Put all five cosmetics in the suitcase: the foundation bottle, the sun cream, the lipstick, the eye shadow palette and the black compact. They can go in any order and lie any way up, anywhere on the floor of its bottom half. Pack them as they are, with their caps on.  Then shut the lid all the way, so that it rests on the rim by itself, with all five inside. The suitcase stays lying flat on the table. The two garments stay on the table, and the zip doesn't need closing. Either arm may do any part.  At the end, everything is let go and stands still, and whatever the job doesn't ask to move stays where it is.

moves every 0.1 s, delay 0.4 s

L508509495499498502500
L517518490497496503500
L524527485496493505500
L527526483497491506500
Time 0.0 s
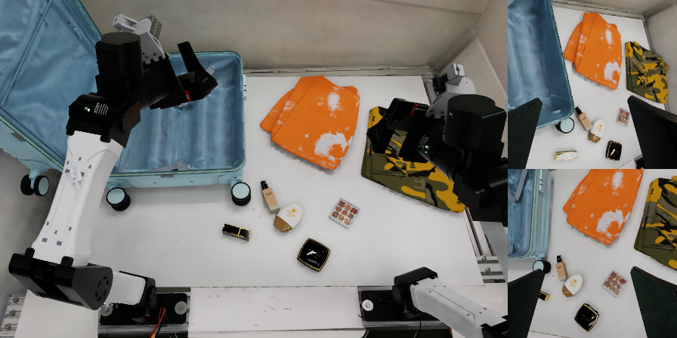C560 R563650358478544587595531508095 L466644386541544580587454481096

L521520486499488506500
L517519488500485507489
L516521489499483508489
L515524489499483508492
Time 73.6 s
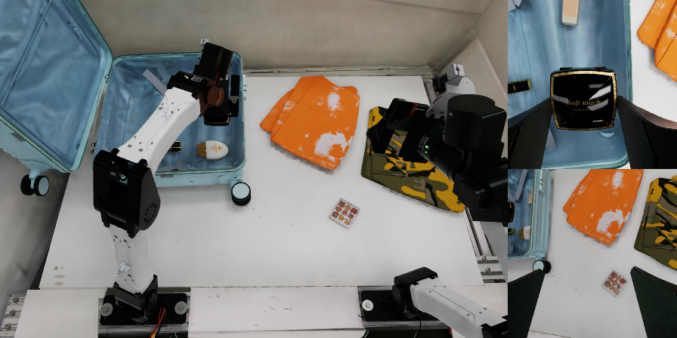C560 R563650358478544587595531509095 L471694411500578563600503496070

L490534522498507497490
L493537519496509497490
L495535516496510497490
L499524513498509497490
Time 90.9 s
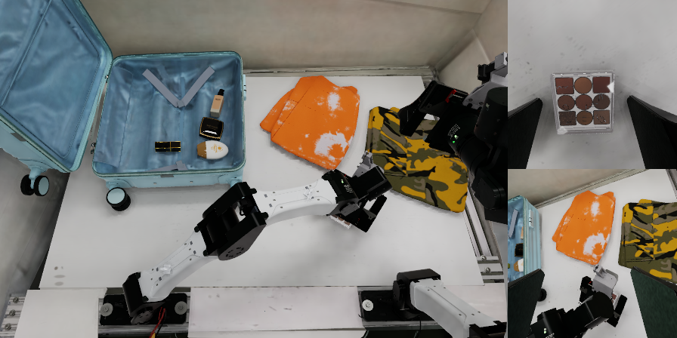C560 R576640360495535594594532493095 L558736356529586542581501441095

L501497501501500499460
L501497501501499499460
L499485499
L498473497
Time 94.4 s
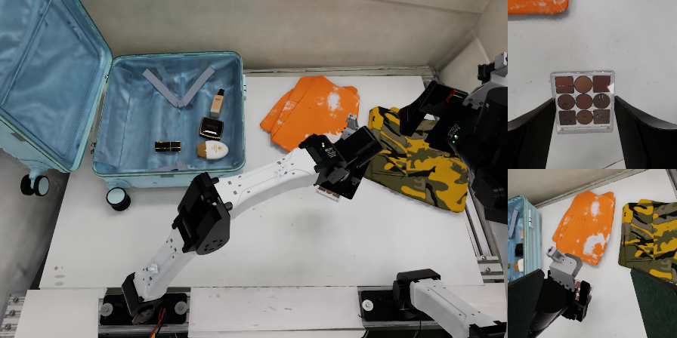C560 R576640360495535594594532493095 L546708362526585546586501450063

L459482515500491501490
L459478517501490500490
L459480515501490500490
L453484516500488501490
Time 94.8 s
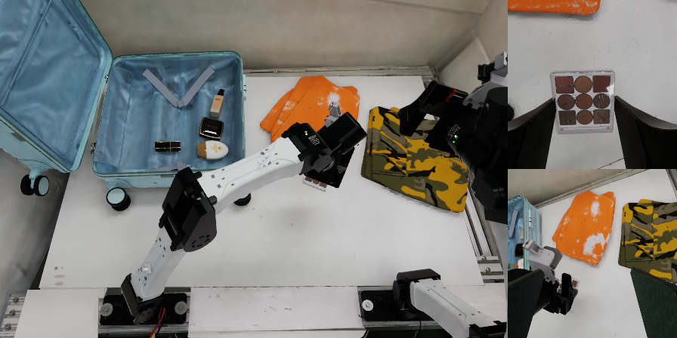C560 R576640360495535594594532493095 L535703368522585548590502456063

L460488513500490501490
L458487515501489501490
L458487515501489501490
L453487517501487501490
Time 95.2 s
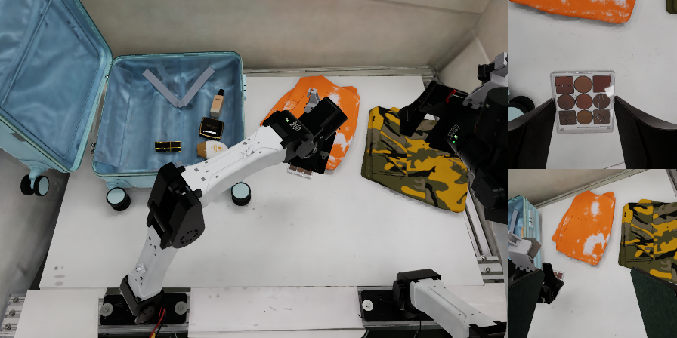C560 R576640360495535594594532493095 L527699373518584550593501464063

L461487514501489500490
L458488514501488501490
L458489513501488501490
L454491515500487501490
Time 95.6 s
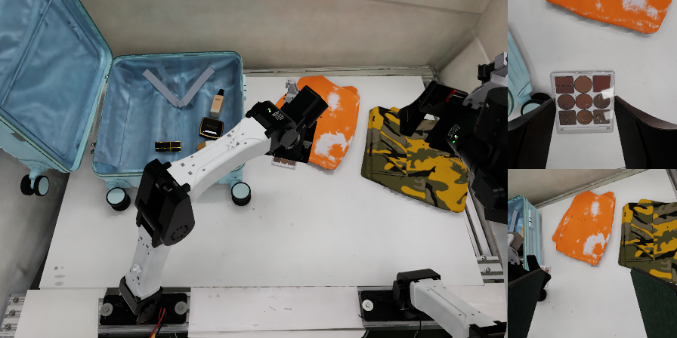C560 R576640360495535594594532493095 L515697380512584552597502475063

L460492512500489501490
L458492513500488501490
L458492511501488501490
L453493514500487501490
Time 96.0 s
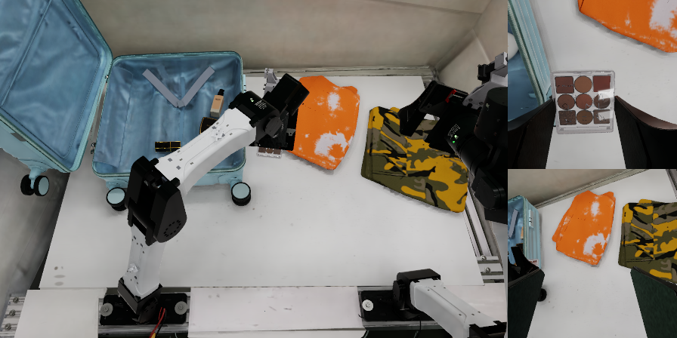C560 R576640360495535594594532493095 L507696385507584554599502484063

L460493510500489501490
L459492513501488501490
L460494512501487501490
L456494514501486501490
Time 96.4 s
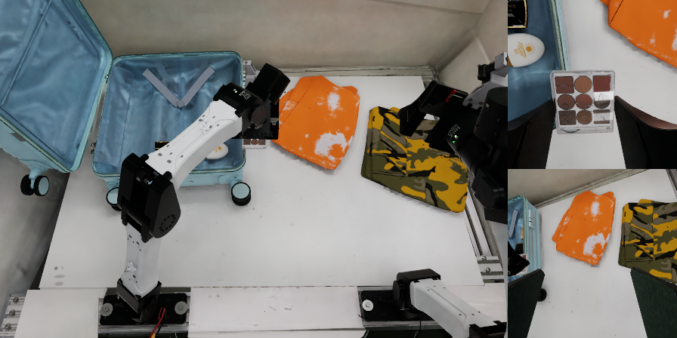C560 R576640360495535594594532493095 L495695392500583555600502497063

L462495511501488501490
L460497513501487501490
L461499514501487501490
L458501517501485501490
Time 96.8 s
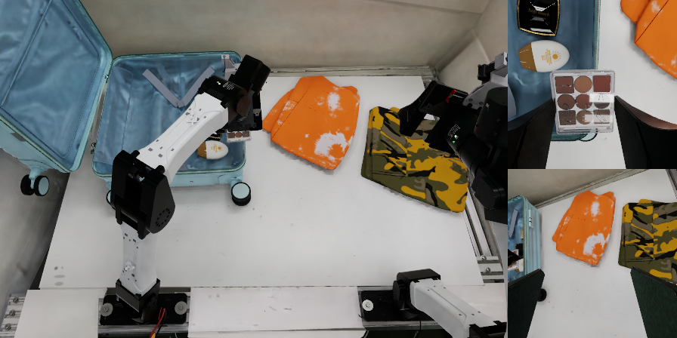C560 R576640360495535594594532493095 L484695398493583555600502509063

L464501514501488501490
L464504517501487502490
L466508519501487502490
L462511523501485501490
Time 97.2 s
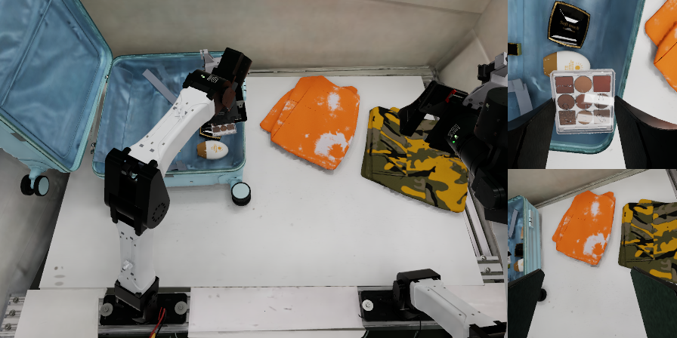C560 R576640360495535594594532493095 L473695403486582555598502521063

L467509519501487501490
L465509520502486501490
L467508521503486501490
L463510524504484501490
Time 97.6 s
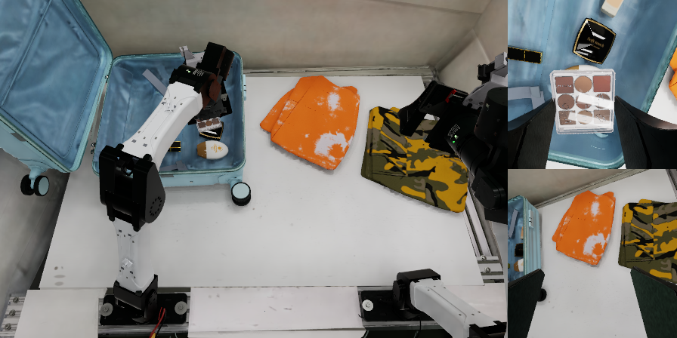C560 R576640360495535594594532493095 L463696408479582553594503533063

L469509520503487501490
L467513519502486502490
L468515519502486502490
L466518522503484501490
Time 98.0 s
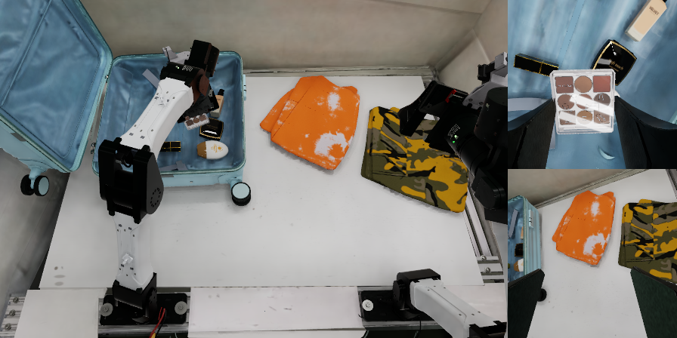C560 R576640360495535594594532493095 L453700413472582551589503545063

L470516517502486501490
L470520515502485501490
L472523515503485502490
L473525517504484502490
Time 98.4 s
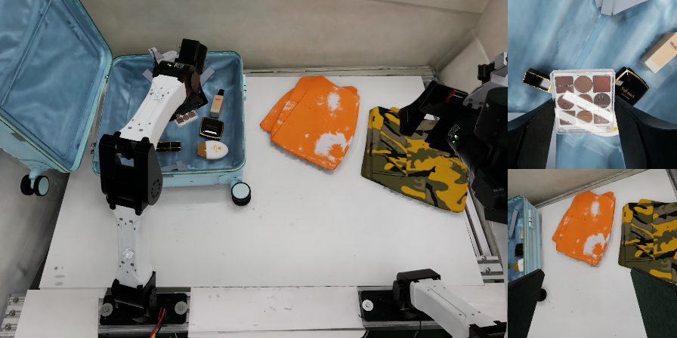C560 R576640360495535594594532493095 L445705419465581548583503556063

L475522514503486502490
L478521511503487502490
L483517508503488502490
L486514507504489502490
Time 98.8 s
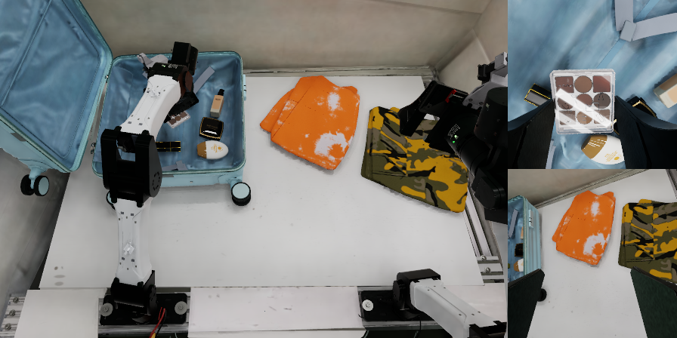C560 R576640360495535594594532493095 L437712423459580543575503566063

L488515506503490502490
L488514505502491502490
L487512503501492502490
L487510502501493502490
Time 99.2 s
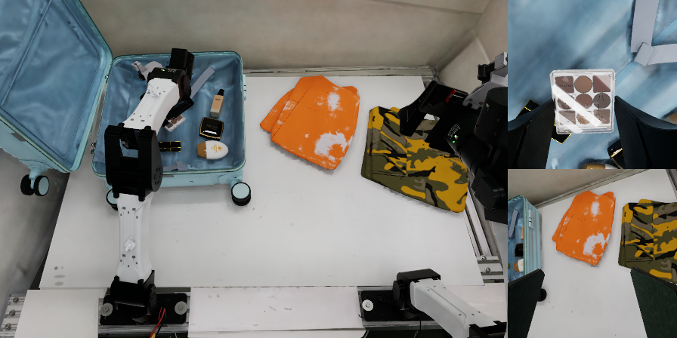C560 R576640360495535594594532493095 L432720426454579539567503574063

L488508502501493502490
L488507503501494502490
L489508502501494502490
L489507501500495502490
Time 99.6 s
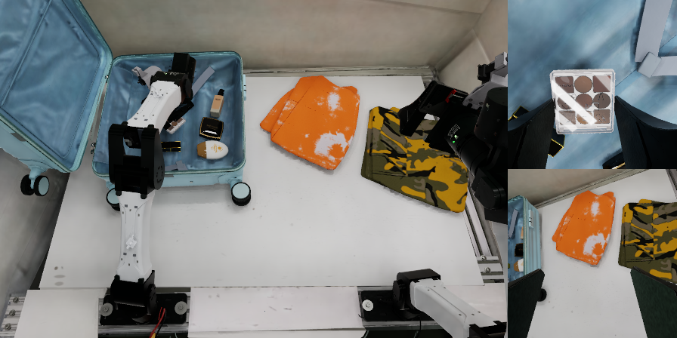C560 R576640360495535594594532493095 L431724427451579537563502578063

L490504500500496502490
L491502500500496502490
L491500500500497502490
L491500499500497502490
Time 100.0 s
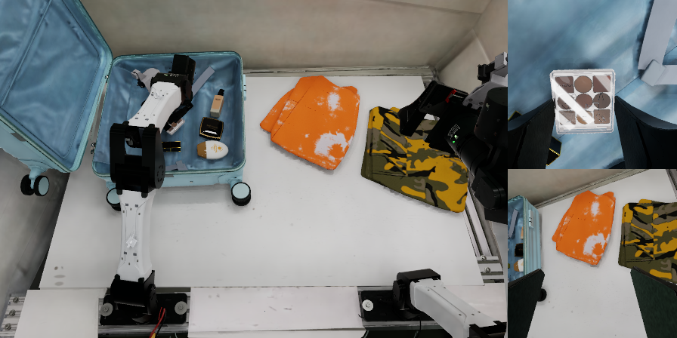C560 R576640360495535594594532493095 L430726428450578537560501580063

L491500499499498502517
L492501499499498502517
L494501499499498502516
L498502497
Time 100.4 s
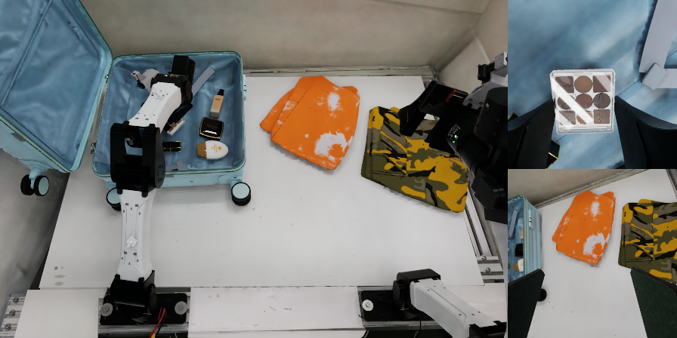C560 R576640360495535594594532493095 L430727428449578536559501581063

L501503496
L502503496
L502502497
L502501498
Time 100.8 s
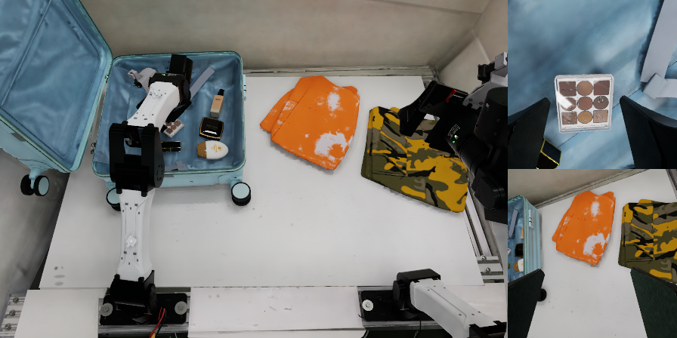C560 R576640360495535594594532493095 L428726429447577536557501582078

L502500499
L502500500
L502499500
hold
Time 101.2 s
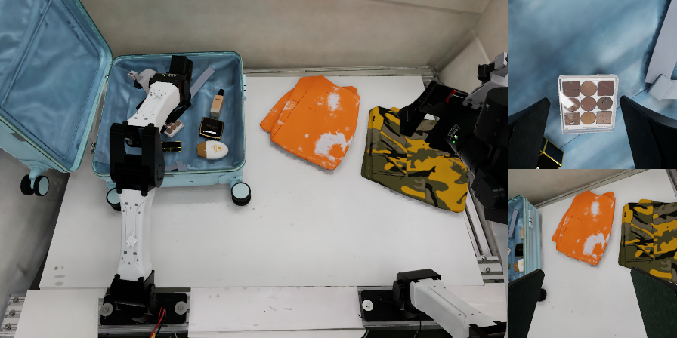C560 R576640360495535594594532493095 L427727428446577534556502583078

L502486497502502500500
L503473494503503501500
L500454483506505502500
L498435473510507503500
L493422464514510504500
L496431480515509503500
L493437479516509504500
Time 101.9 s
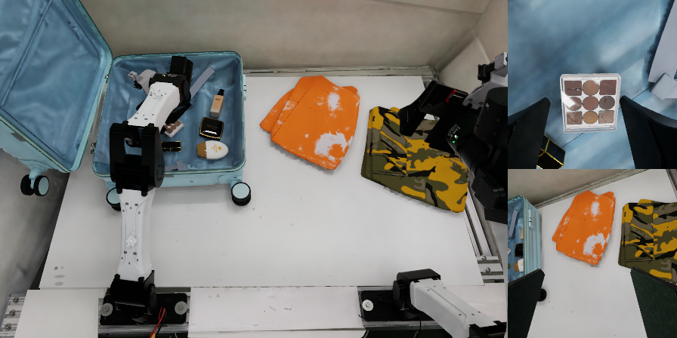C560 R576640360495535594594532493095 L427727427446577534556503583078

L489450475515510506500
L483460458512512507500
L478450454514513507500
L476438459520513507500
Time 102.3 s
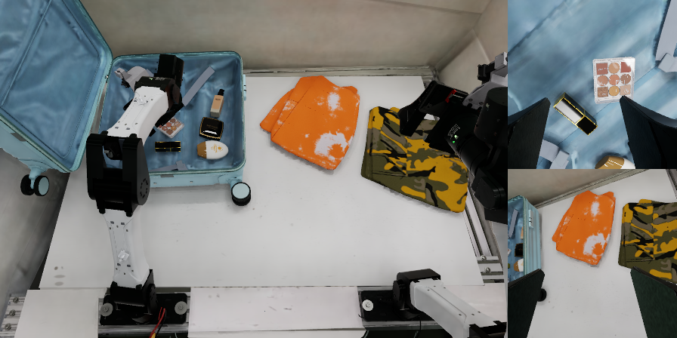C560 R576640360495535594594532493095 L425712416447574541561500580078

L473438461521514506500
L475447460519515506500
L476453460517517507500
L477457460517518507500
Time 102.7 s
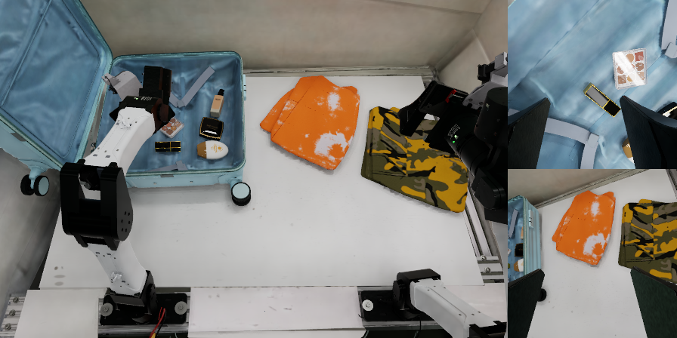C560 R576640360495535594594532493095 L421698402447566553568495573078

L478458460517519508500
L479457461517520508500
L481459465516521508500
L484462468514521509500
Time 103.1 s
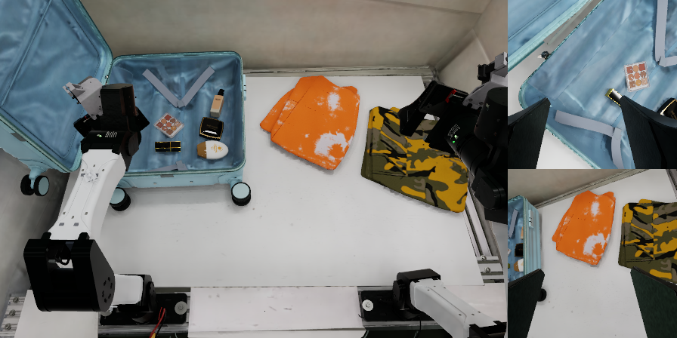C560 R576640360495535594594532493095 L410682386448552568574487566078

L489469474512522508500
L494474479510523508500
L496478482509523507500
L498478483509522507500
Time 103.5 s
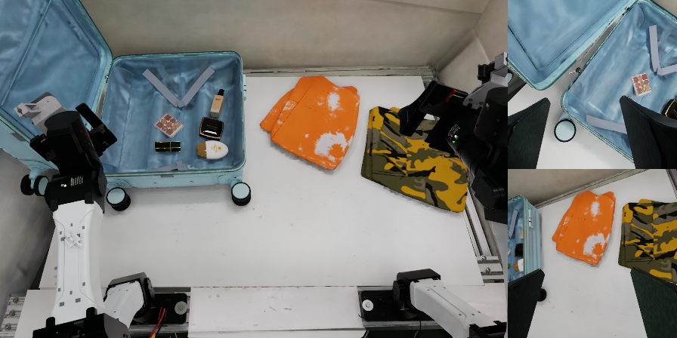C560 R576640360495535594594532493095 L399668370450536579579482559078

L499476485509522507500
L500471485510522508500
L498464484511522509500
L496458484512523511500
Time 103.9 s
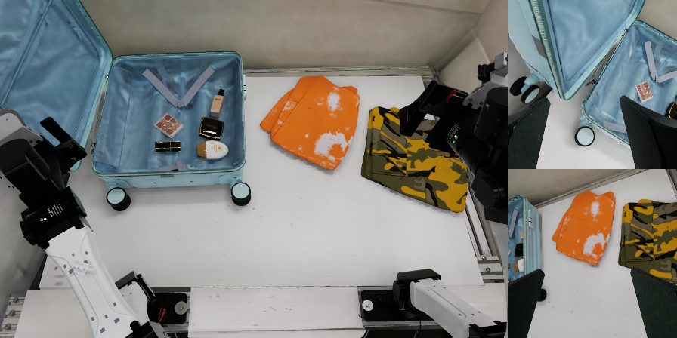C560 R576640360495535594594532493095 L390659358453525585583480551078

L490454483512523512500
L487453482512523513500
L482451482512523513500
L479449482512523513500
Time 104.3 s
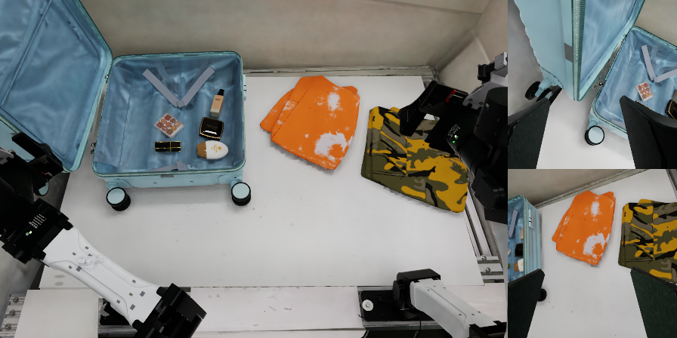C560 R576640360495535594594532493095 L383654350458519589586478545078

L475448490509521512500
L471449496506518511500
L480458506502515510500
L490470510501511508500
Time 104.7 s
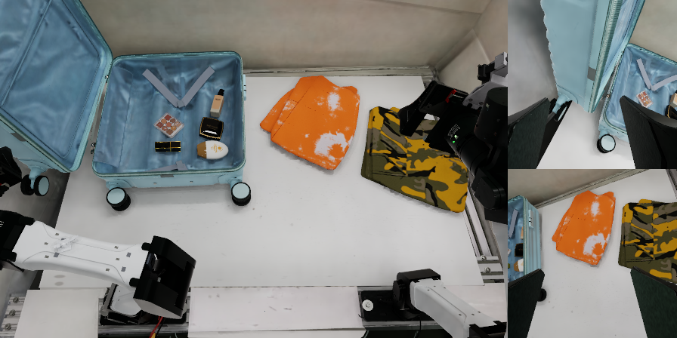C560 R576640360495535594594532493095 L373645343463509593590478538078

L500480511500508507500
L503486512500507506500
L501490512500507504500
L500494510500506503500
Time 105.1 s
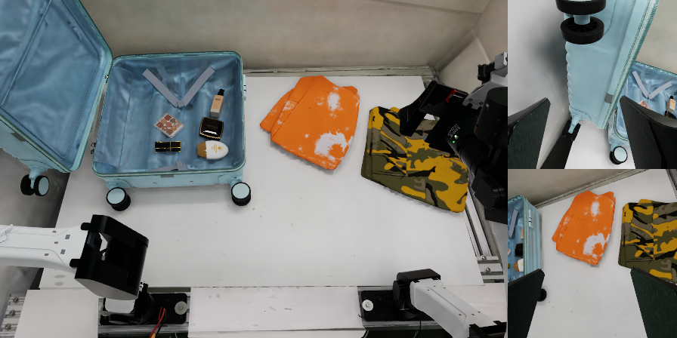C560 R576640360495535594594532493095 L356631340474500597594479526078

L499495509500505503500
L501495509500504503500
L501493509500504503500
L501493508500503503500
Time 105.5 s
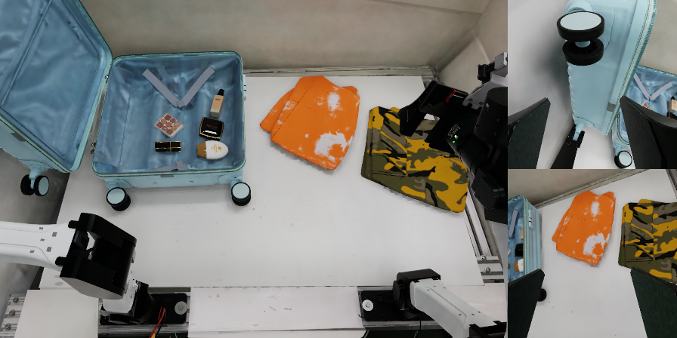C560 R576640360495535594594532493095 L355627342477499597596482523078

L502495506499503503500
L504498504499503502500
L505499503499503502500
L506500503500503503500
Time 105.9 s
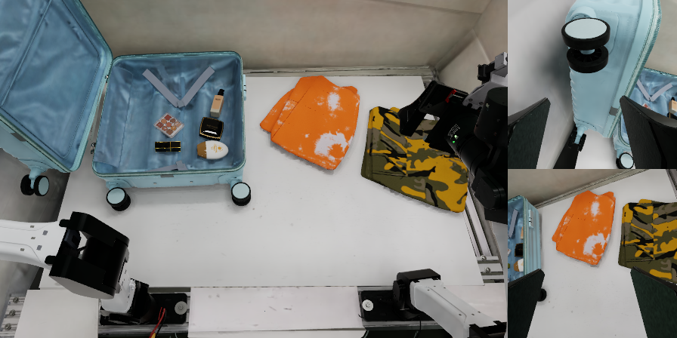C560 R576640360495535594594532493095 L352626344478499598596482521078

L505500503500503503500
L506499503500504503500
L505500503500503503500
L505500502500503503500
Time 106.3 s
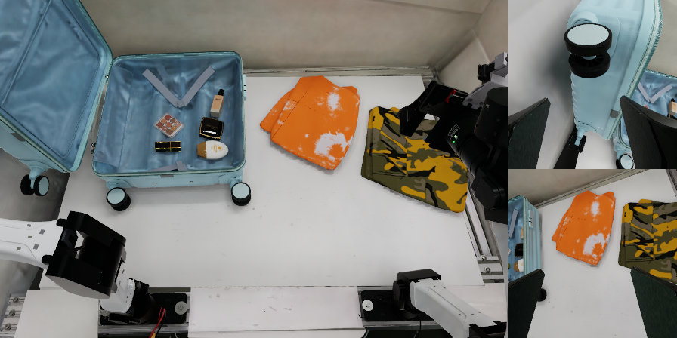C560 R576640360495535594594532493095 L351625345478499597596481522078

L504501501499502502500
L503501501
L503502500
L503502500
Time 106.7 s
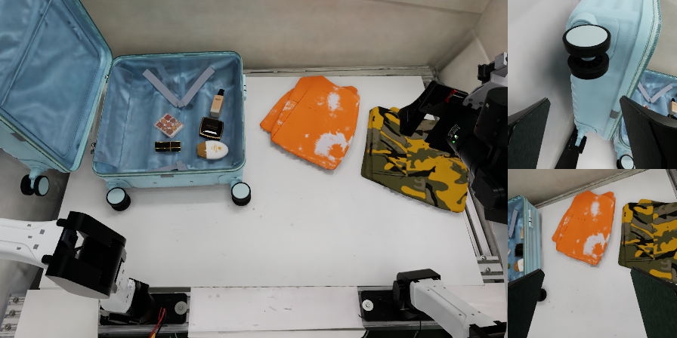C560 R576640360495535594594532493095 L352625346478499598596483521078

L502502500
hold
hold
hold
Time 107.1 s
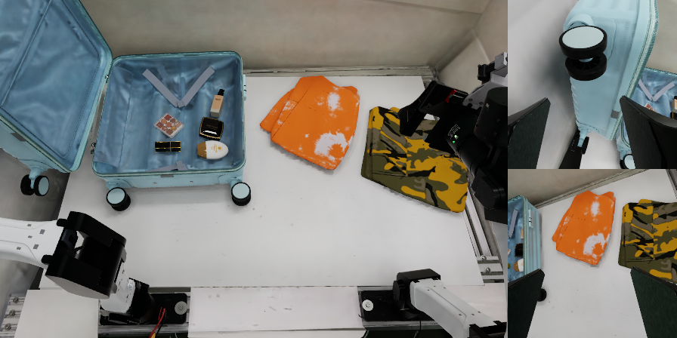C560 R576640360495535594594532493095 L352625346480499598597485520078

hold
L501498500
L501498500
L501498500
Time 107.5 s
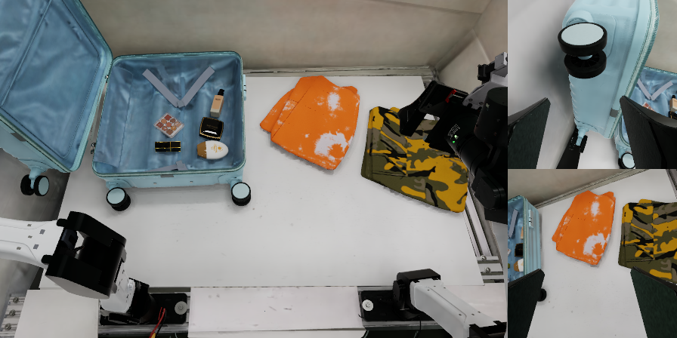C560 R576640360495535594594532493095 L352625346480500598597484520078

L500497500
L500498500
L500498500
L500498500
L500498500
L499496505
L498494511501500499500
L495492520500501498500
L490492525500499495500
L483497531500498494500
L479505535499496493500
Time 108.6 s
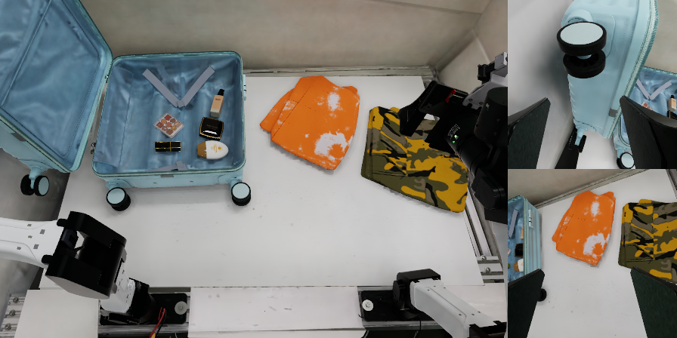C560 R576640360495535594594532493095 L353625347481500598597484519078

L479509533499496493493
L480509529499495495493
L486508518499496496480
L490506510499497497485
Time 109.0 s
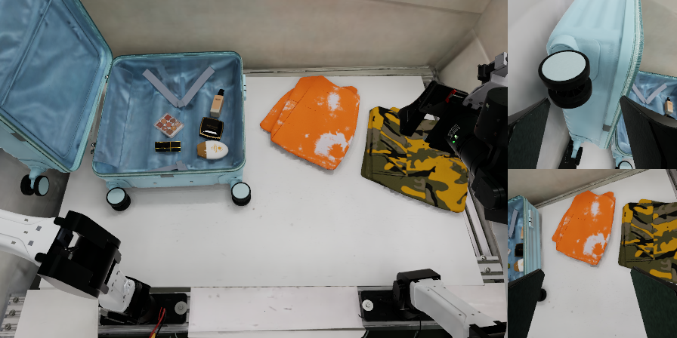C560 R576640360495535594594532493095 L354620355485499599598485515078

L492503503500498498489
L497502503
L498502503
L497502503
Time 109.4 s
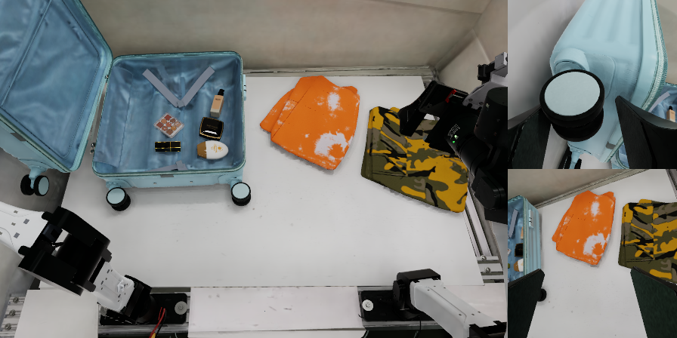C560 R576640360495535594594532493095 L350622363482500598597481517068

L504500502500501501500
L511497502500502503500
L523493499500502507500
L534489499501503511500
L545486498501504514500
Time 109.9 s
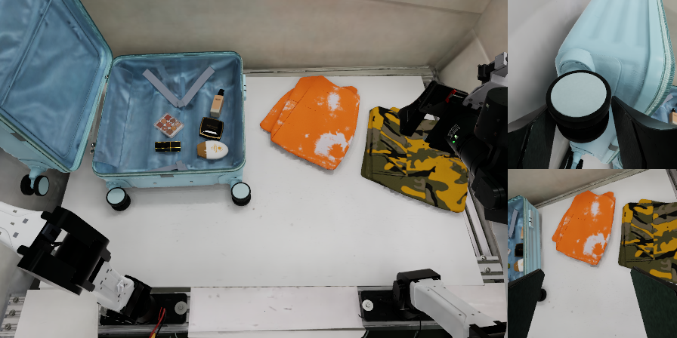C560 R576640360495535594594532493095 L349622363480500598596481520058

L553484497501505516500
L554486498501506516500
L551489498500505516500
L549492498500505517500
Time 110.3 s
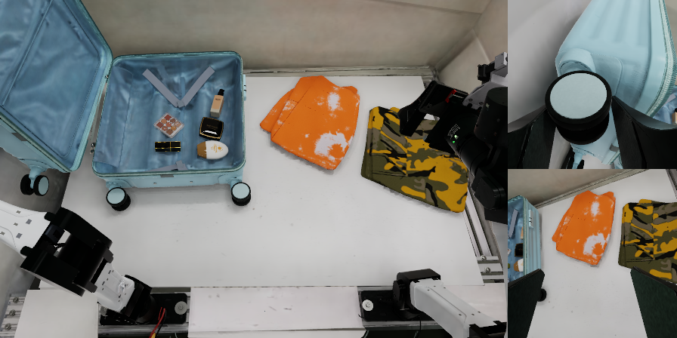C560 R576640360495535594594532493095 L352621363479500598597485521058

L547495498500504517500
L547499498499503517500
L546501497499503517500
L546504497498502517500
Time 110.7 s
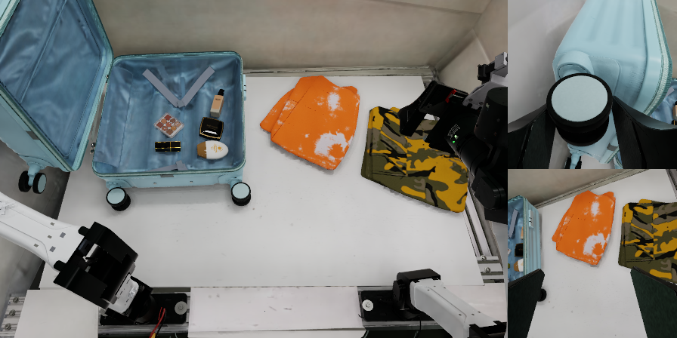C560 R576640360495535594594532493095 L365617363483497599599496517058

L544507497498501516500
L529510498498500512500
L527513499498499512500
L525517500497498512500
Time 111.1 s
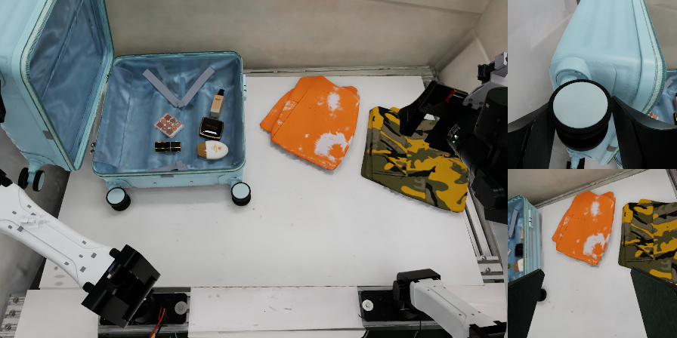C560 R576640360495535594594532493095 L383613363490493599598514510057

L522519501496497510500
L524522501495498510500
L525523500495497511500
L521523501495496511500
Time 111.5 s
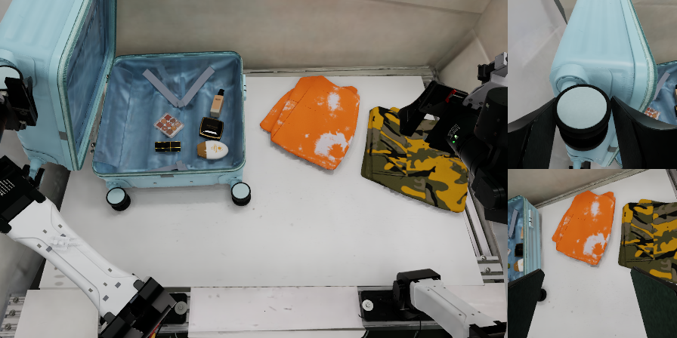C560 R576640360495535594594532493095 L396611362496491600596529506057

L522526503495495512500
L520528503494493513500
L509526503495491510500
L507525502495490511500
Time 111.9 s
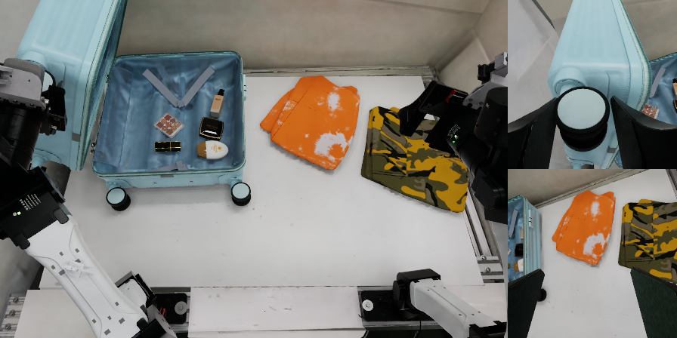C560 R576640360495535594594532493095 L411613362503490599591542501057

L504526503495489512500
L511528504495489514500
L517529504495491515500
L515530503496489517500
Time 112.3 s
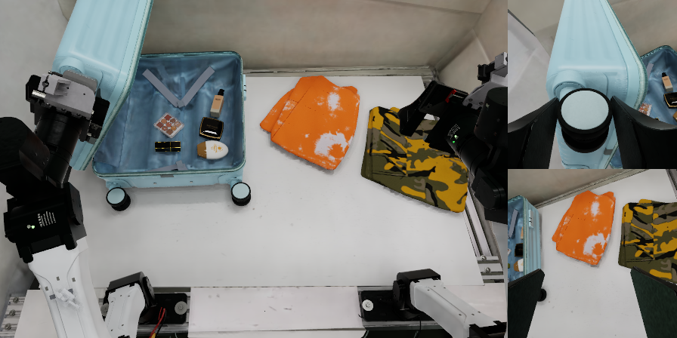C560 R576640360495535594594532493095 L424616362510492599586550495057

L513530503497487518500
L501523504498486514500
L500523505499486514500
L501522505500486514500
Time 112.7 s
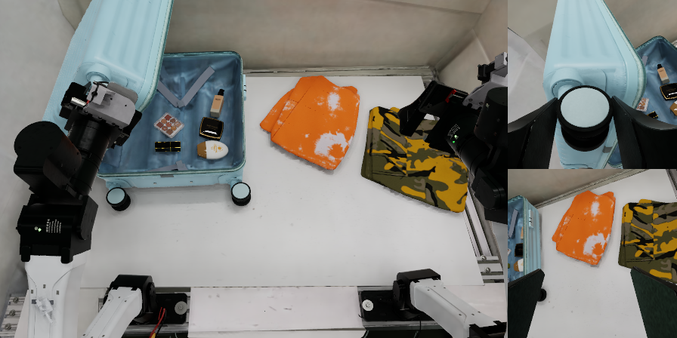C560 R576640360495535594594532493095 L434622362513496599580559492058

L506525506499487515500
L513530506498489516500
L513531507499488516500
L515533508499489517500
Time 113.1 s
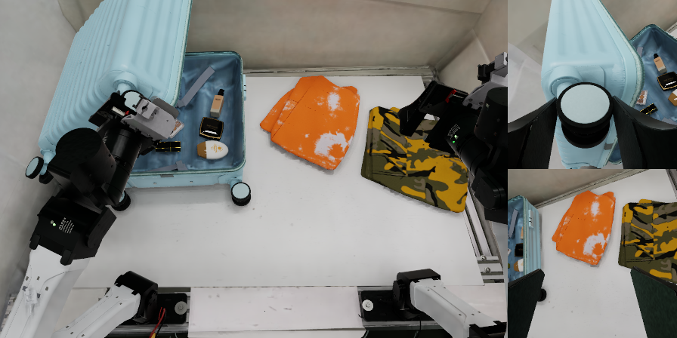C560 R576640360495535594594532493095 L444629362514501599571570489058

L506525507500489513500
L505526507499489513500
L506527507500489513500
L510532507500489515500
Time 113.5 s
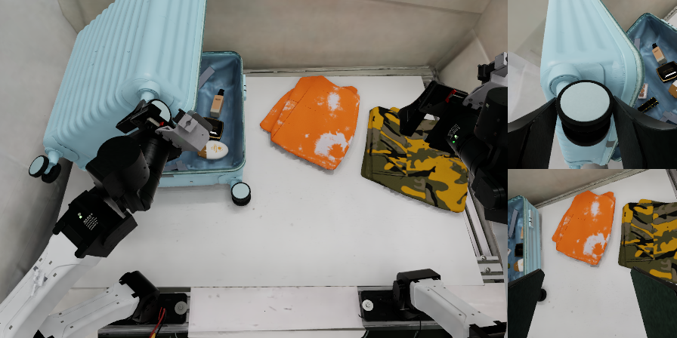C560 R576640360495535594594532493095 L454637363514505599560579488058

L504527507500489512500
L504529507500490513500
L503529507500490512500
L506533507501490514500
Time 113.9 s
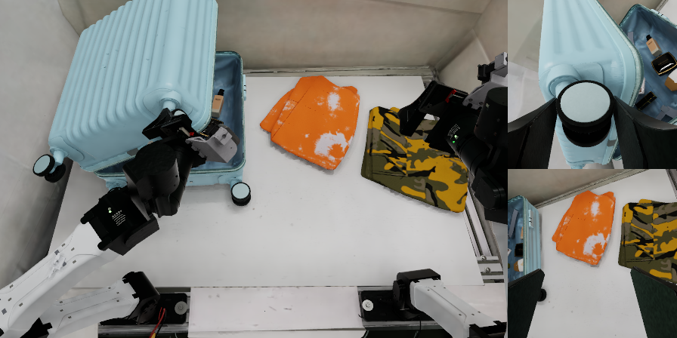C560 R576640360495535594594532493095 L460644364514509599551585485059

L500525507501490511500
L500528506501491512500
L500530507500491512500
L499528506501491511507
